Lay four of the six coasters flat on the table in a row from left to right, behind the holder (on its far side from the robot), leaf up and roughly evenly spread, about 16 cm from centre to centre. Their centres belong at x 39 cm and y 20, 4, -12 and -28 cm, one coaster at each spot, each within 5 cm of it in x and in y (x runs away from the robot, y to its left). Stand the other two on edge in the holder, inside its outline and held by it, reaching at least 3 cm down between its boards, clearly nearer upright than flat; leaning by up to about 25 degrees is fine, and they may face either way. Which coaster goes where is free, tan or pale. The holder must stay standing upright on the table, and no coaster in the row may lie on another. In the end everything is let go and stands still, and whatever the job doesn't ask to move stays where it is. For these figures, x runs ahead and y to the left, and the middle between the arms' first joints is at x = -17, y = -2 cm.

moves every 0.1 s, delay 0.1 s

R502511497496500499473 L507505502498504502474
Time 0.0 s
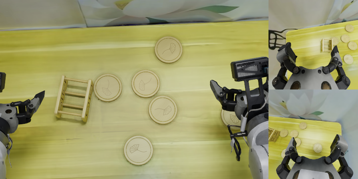C577 R554736315486556582598500518121e570732192 L432736307507560580600501490121e428728185

R504522493492499499474 L515511504495509504474
R508537489488499498484 L524517506492514506484
R512546487485499497500 L530521508491517508500
R513555484481499496500 L535525510490520509500
R514558483480499496500 L538527511488522510500
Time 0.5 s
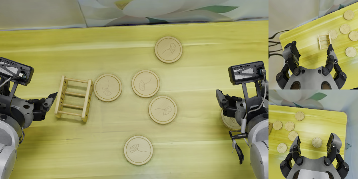C577 R558756308487575565598500519095e572732193 L445746310519573566593509463095e425727196

R511552486482498496500 L537527511488522510500
R510548488484498497500 L537527512489522510500
R508537491488499498500 L536529511488522510500e496486548
R507529493490500498500e512497510 L537528511488522510500e500483551
R503518497493499498500e513497509 L533529511488522511500
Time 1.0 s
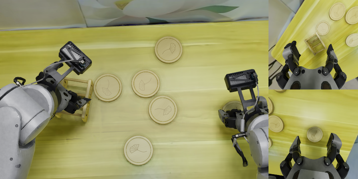C577 R563778302490590543598501520095e574732197 L463762314525589537568511427095e424722218

R504511499496499498500 L535530510488522510500
R502503501 L532529509489520509500
L527527508490518509500e520470545
L519522506492514507500e515471537
Re509497501 L510518506494511506500
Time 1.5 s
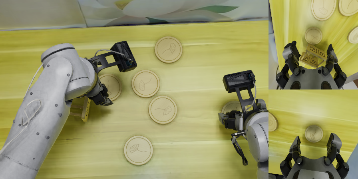C577 R564781301491591540598500521095e577731199 L478778318519598511537503407095e432711239

Re511497502 L505512503496507504500
L502507502498504503500
L501503502
Le496495504
Le495496503
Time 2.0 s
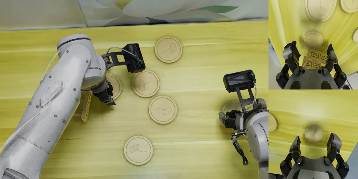C577 R564781301491591540598500521095e579730199 L480781318517598505530500405095e437705245

L497500501
hold
hold
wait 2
L502489500501499499500
L505479501501498498500
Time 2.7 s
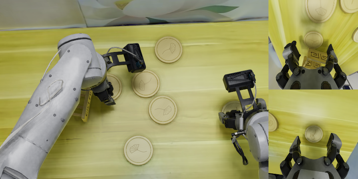C577 R564781301491591540598500521095e579730200 L480780318516599506531501405095e435705245

R493494507 L510466497502496496500
R486488514500499500500 L514458493502495495500e480502497
R472488529e496498533 L520464478502495494500e475506491
R463491539500498500500e490496543 L521471466503496496500
R457493546500496500500 L524493453503496495500
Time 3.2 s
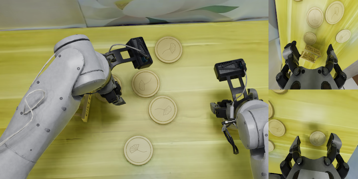C577 R554778311491592539597500523095e576729211 L488762311523597511540501408095e427708240

R454495550501497501500 L523509449503495494500
R450498550501497501500 L518524447501495495500e476517470
R450500550500497501500 L516528449501496495500e475512472
R453501546500497501500 L510531455502497496500
R458502541500497500500 L511532459501496496500
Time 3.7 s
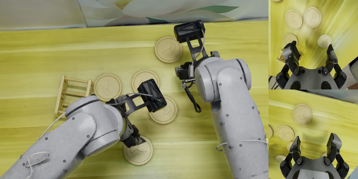C577 R532778336489591539596500527095e562722234 L498771288531593520550502413095e419717226

R466504531 L507527469500497497500
R473505524 L506522477500498497500
R483506514500498500500 L502515488
R489505507 L501512491e496499498
R495503503 L500506498e496498502
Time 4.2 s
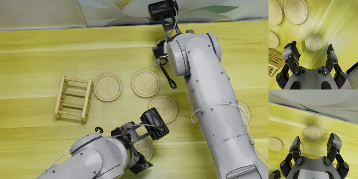C577 R521781346488591539596500529095e552713247 L501781278535591522553500415095e417721217

R497501500 L499502500
R498499500
R498500499
R498500499
R498500499
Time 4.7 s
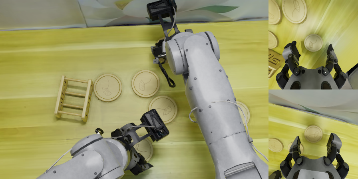C577 R521781347488591539596500529095e551712248 L501782278534592521553500415095e416721217

R498501499
R498501499
hold
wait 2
R500508500
R500516501
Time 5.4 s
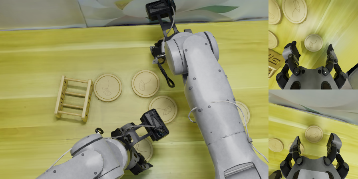C577 R520783346488591539595500530095e551711248 L501782278534592521553500415095e416721217

R500517501
R500513502
R500508502
R500504502
R499501502500500500462
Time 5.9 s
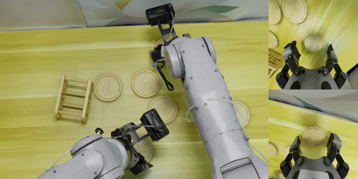C577 R520790346488591539595500530095e549709250 L501782278534592521553500415095e416721217

R499499502500500500462
R499499501500500501475
R500500500500500501480
R500500500500500500480
R501500500500501500480
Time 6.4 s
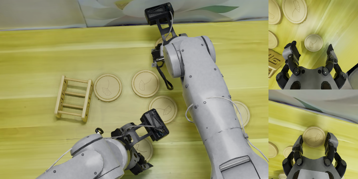C577 R520789347488591539595500530078e549709250 L501782278534592521553500415095e416721217

hold
hold
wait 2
R500493500
R500486500
R498489494500505500490
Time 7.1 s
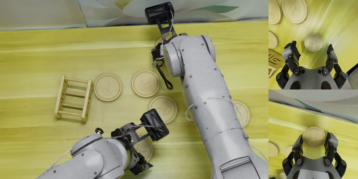C577 R519786347488591539596500530078e549710249 L501782278534592521553500415095e416721217

R496496486500511500490
R493504481500511500490
R491507483500510501490
R493509489500505501490
R496510495
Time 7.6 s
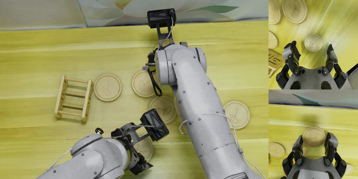C577 R518787341495591540599500512078e548716243 L501782278534592521553500415095e416721217

R499507499
R499505499
R498502500500500500517
R498500501500500500517
R498500501500500500514
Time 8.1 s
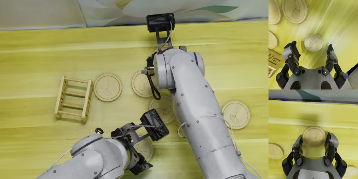C577 R518790340495591540599500512091e548716242 L501782278534592521553500415095e416721217

R499498502
R499498502
R499498502
R499498502
R499498501
hold
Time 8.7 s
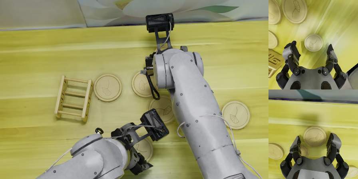C577 R518790340495591540599500512094e548716242 L501782278534592521553500415095e416721217

hold
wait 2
R500492500 L499500499498497503500
R500484500 L499501499496494505500
R510476494503499500500 L502499500495493508500
R520473485505498500500 L501500501493491511500
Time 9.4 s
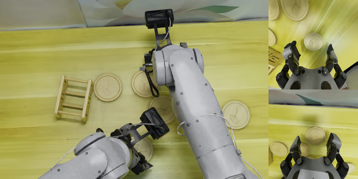C577 R518782340494591542599501513094e551718239 L499782277525595518560500420095e419721220

R531474477506498501500 L503498501494492508500
R536473473507498501500 L502499501495494506500e510492519
R533480476506499500500 L501500501497497505500e503491519
R526486480504499500500 L501499503499499503500
R517493486
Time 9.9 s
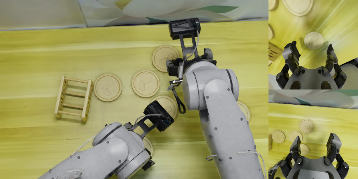C577 R532768331491585552599501516094e562727226 L500782278513598512567500426095e425719227

R512497491501499500500
R505500494 Le495494509
R503502496 Le495494509
R502503497 L498499502
R502503497
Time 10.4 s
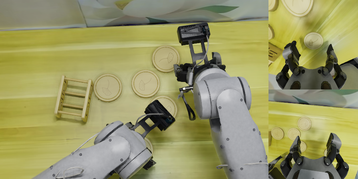C577 R534766329490584553599501517094e566728223 L500782278513598512567500426095e425717229

R501503497
R501502499
hold
hold
hold
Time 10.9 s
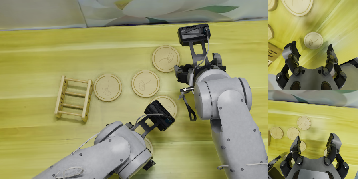C577 R535767328490585552599501517094e566728223 L500782277513599512567500426095e425717229

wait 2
L501508500
L501516500
L500518499
L500517498e500497505
L500512498e499495507
